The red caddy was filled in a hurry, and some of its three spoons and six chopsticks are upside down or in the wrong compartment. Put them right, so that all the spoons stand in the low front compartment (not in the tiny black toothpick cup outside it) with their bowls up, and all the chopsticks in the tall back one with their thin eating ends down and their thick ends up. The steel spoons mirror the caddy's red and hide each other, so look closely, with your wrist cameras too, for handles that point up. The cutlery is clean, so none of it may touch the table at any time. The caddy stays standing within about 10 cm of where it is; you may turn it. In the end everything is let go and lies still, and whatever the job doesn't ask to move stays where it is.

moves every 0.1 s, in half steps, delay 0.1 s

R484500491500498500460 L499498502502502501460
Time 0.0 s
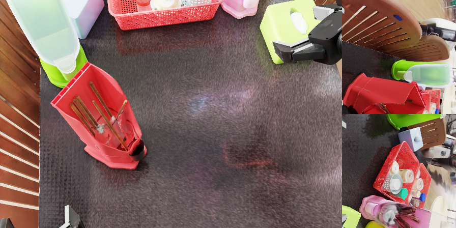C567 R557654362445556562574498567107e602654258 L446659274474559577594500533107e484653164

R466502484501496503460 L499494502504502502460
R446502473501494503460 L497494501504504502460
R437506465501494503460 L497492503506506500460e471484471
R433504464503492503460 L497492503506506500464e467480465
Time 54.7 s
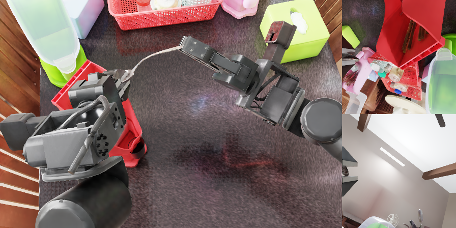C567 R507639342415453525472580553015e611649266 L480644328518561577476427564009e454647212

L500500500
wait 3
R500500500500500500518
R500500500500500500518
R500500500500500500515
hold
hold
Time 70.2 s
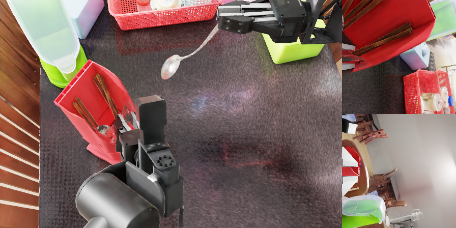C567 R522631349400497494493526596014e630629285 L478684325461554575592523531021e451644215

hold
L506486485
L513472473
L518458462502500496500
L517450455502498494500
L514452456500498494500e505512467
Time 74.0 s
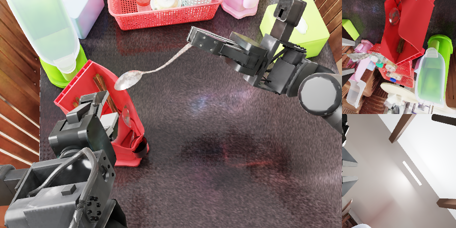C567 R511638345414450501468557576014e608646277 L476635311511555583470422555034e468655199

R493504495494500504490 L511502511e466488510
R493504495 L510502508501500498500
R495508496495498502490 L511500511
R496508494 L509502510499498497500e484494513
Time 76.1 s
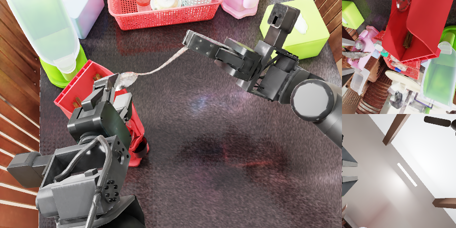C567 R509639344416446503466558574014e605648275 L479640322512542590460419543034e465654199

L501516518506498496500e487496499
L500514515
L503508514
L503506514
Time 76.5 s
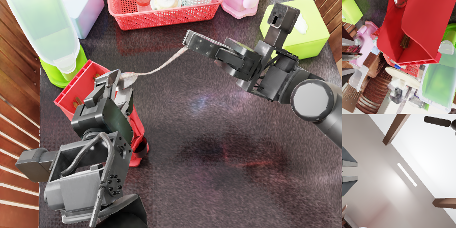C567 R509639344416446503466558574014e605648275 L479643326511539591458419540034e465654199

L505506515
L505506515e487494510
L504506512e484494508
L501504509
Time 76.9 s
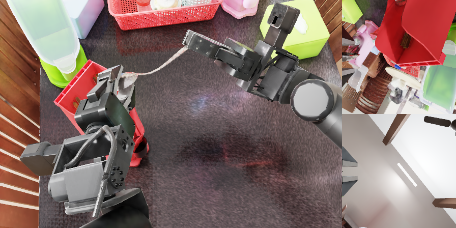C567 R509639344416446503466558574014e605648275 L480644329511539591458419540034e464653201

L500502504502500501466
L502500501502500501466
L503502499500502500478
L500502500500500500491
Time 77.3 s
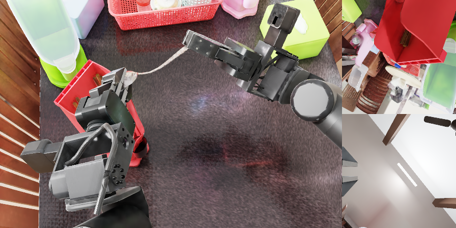C567 R509639344416446503466558574014e605648275 L480644329511538592458418539010e463653202

L500502500500500500491
L500502500500500500491
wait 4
R500498500500500500518
R500498500500500500518
R500498500500500500515
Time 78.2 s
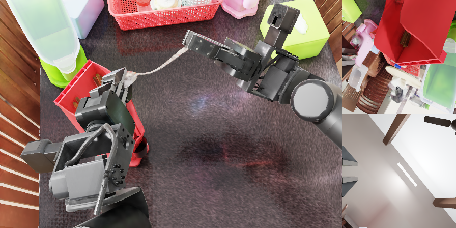C567 R509639344416446503466558574027e605648275 L480645329511538592458418539010e463653201

R500500500500500500505
hold
hold
hold
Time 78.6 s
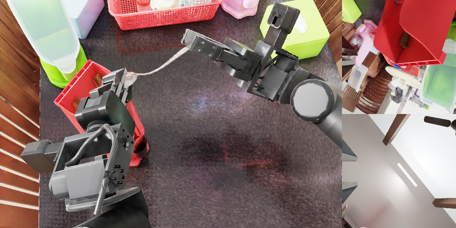C567 R509639344416446503466558574031e605648275 L480645329511538592458418539010e463653201

R519506506
R537512511
R555524514503500493500 L494496498500502506491
R561528510507500488500 L488492497499504513491
R540526502514502478500 L476484495498508525491
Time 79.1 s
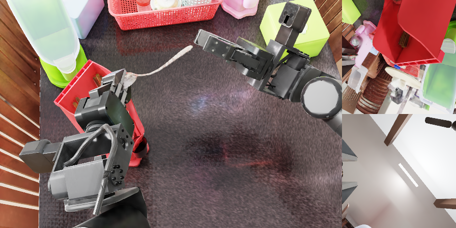C567 R517641345415448502466558574031e609646275 L479645329511539591461417540010e461652201

R513522490520504472500 L468478493499512534491e437472500
R501516483523502471500 L466474493499512539491
R499518482522502468500 L469474491498512540491
R498516480522502468500 L475474492499514539491
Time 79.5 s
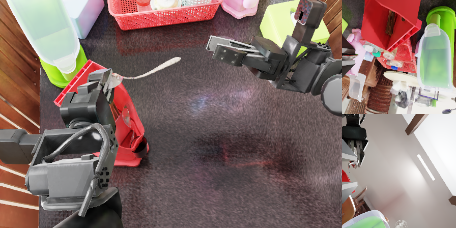C567 R520646344405470498482551584031e618642275 L472641327508544590489411544010e449646201

R496516479524500469500e532484496 L475476492499514539491
R496518479524500469500e530484495 L480478492497512540491
R499514482524502469500 L483478493497512540491
R499514482522502468500 L490478494499514539491
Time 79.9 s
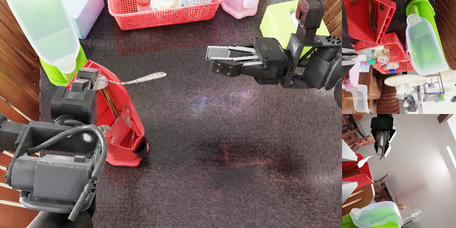C567 R518650340400494496494539592031e626638276 L468636325503547588518413546010e440640201

R499514480522500468500 L490480492499514539491e474478500
R498516480524500469500 L495484491497512538491e480480502
R496516479524500469500 L495482491499512539491
R497518477522500468500 L499486491499514539491
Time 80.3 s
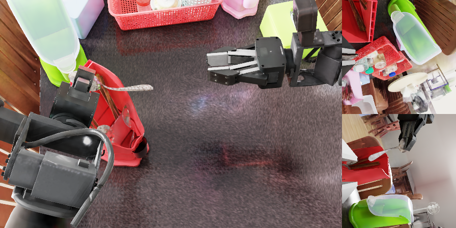C567 R518653337402517499503523597031e632632277 L467633324498549587546423544010e435635202

R498516480522500468500 L503490493497512538491
R498516480522500468500 L510492496497512538491
R496514479523500471500 L518494499499514539491
R496506483517500479500e506490507 L520498499497514538491
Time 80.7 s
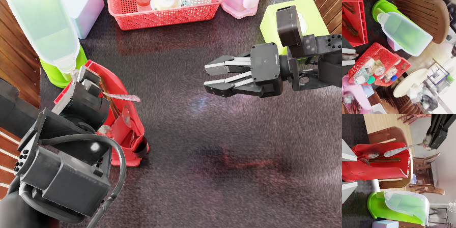C567 R518657333408540505508506600031e636627279 L468632323492549587570440540010e431630205

R496504488511500485500e500496504 L523502501497512538491
R497498497508500492500 L526502500499512539491e505498524
R498496499 L530508500497514538491e506500522
L531512498497514538491
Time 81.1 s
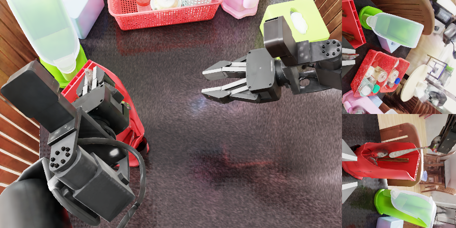C567 R517658331411546507508500600031e637625280 L472633322486548587585461535010e430628208

L529512499496512535491
L520510498498508521491
L515506500500506515491
L514510497499506517491
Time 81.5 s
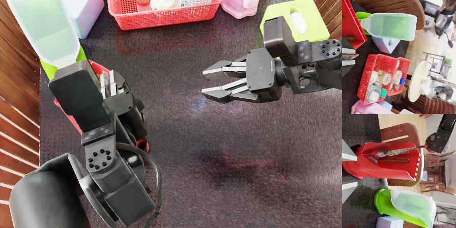C567 R517658332411546507507500600031e637625280 L477635322482546587594481529010e431628212

L514510497499506517491
L512508498498506514491
L512506498498506510491
L509506499500504511491
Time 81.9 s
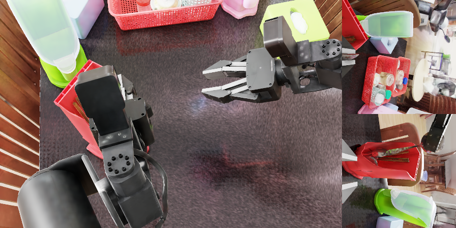C567 R517658332411546507507500600031e637625281 L480637322481545587596491525010e431627214

L510508498499504513491
L510508498500504511491
L504502500e508508501
Le506508500
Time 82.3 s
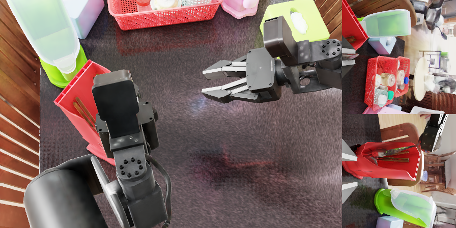C567 R517658332411546507507500600031e637625281 L481638321480543588597499523010e432627215

hold
hold
hold
L500518500500494500491
L498538499500490500491
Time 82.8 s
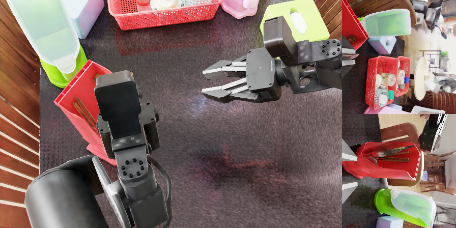C567 R517658332411546507507500600031e637625281 L481639322478542588597498525010e433629214

L502566496499488497491
L500578496499484497491
L503582493498482499491
L503580493498484499491e550552479
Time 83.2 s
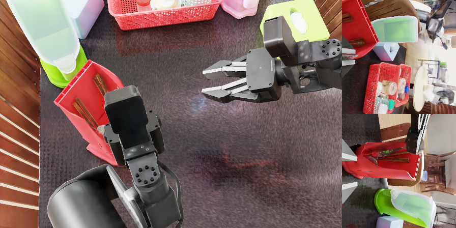C567 R517658332411546507507500600031e637625281 L480651321469541586593497536010e439636212

L502582494499484497491e553552477
L499582493499484497491
L498580495498488499491
L499580497498492499491
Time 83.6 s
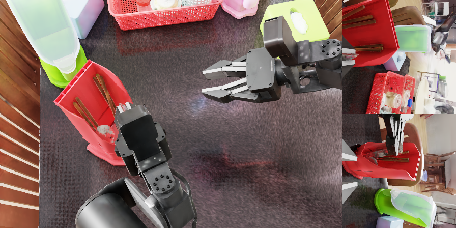C567 R517658332411546507507500600031e637625281 L480666321460541582589496545010e448644209

L499554497e528522484
L497550497e525518482
L493556501
L492554499
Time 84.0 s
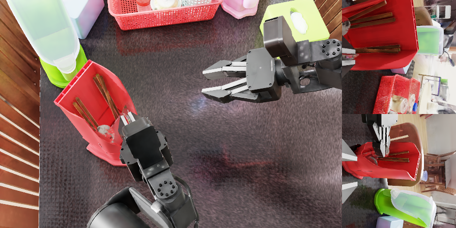C567 R517658332411546507507500600031e637625281 L479676321459541582589496546010e452647207

L496540498
L501520498498500499514
L502510496498500499513
L501502498500500500510
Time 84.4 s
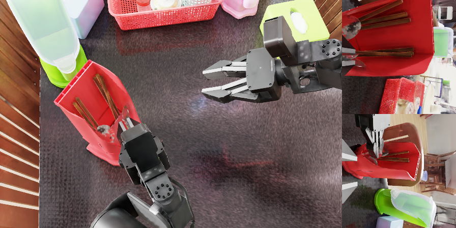C567 R517658332411546507507500600031e637625281 L478682321459541581588496547019e454648206

hold
hold
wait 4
L506492490
L512482477
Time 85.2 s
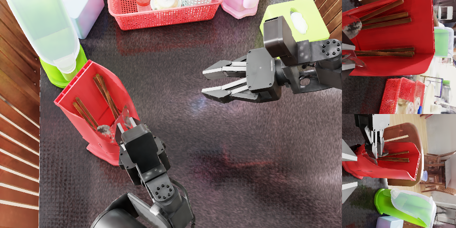C567 R517658332411546507507500600031e637625281 L479681320458541581588496547021e453648205

L518468462
L521460450
L520464456e499504467
L509464456498502499539e497502460
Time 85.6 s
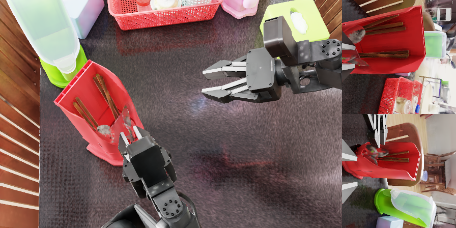C567 R517658332411546507507500600031e637625281 L483675312459541581588496546021e451648200

L495458448498500499539
L489458452500498500526
L488458452500500500509
L482456449e482488449
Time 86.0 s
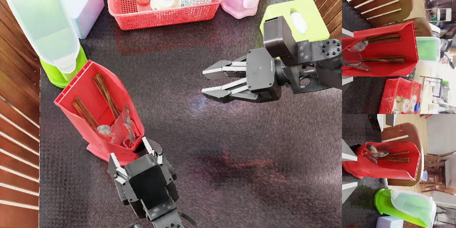C567 R517658332411546507507500600031e637625281 L481666302459542581588497547059e448646192

L478456450e488490445
L480462455
L483468463
L488474471
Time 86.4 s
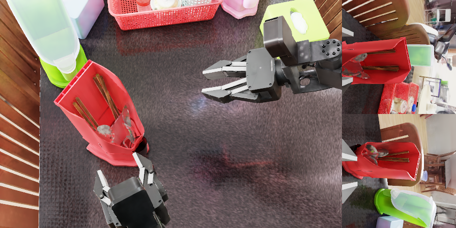C567 R517658332411546507507500600031e637625281 L478659292459542581588496547059e445644184

L490480476e502496468
L491484481e509500469
L493488486
L494490489
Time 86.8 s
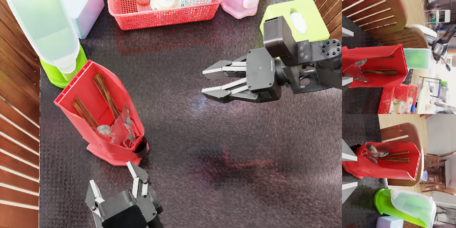C567 R517658332411546507507500600031e637625281 L476656289459542581588496547059e445643179

L494490489
L494490489e508502480
L493490491e514504478
L496492490
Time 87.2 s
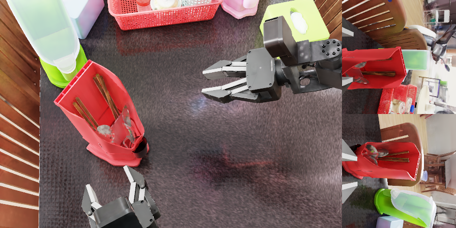C567 R517658332411546507507500600031e637625281 L475654286459542581588497547059e445642176

L495492491
L495496496
L496498500
hold
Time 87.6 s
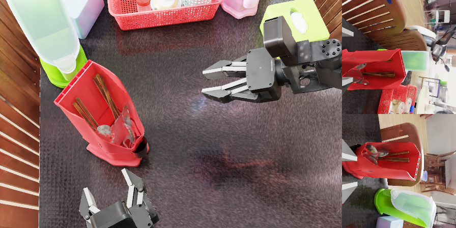C567 R517658332411546507507500600031e637625281 L475653285459542581588497547059e445642175

hold
hold
hold
hold
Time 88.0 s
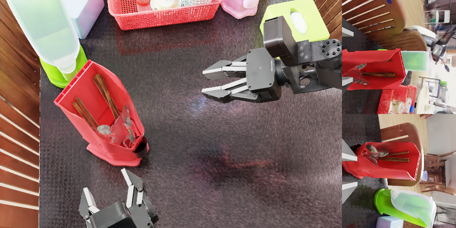C567 R517658332411546507507500600031e637625281 L475653285459542581588496547059e445642175

hold
hold
hold
hold
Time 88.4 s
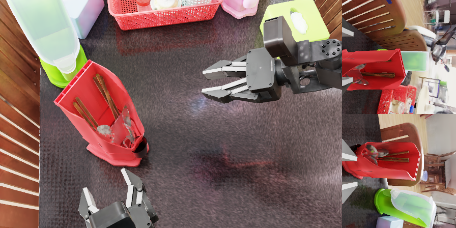C567 R517658332411546507507500600031e637625281 L475653285459542581588496547059e445642175

hold
hold
hold
hold
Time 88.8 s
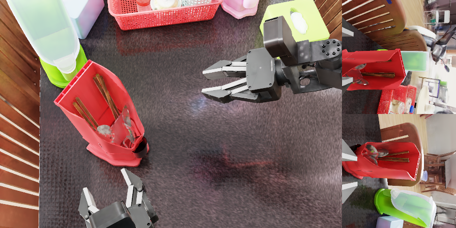C567 R517658332411546507507500600031e637625281 L475653285459542581588497547059e445642175

done
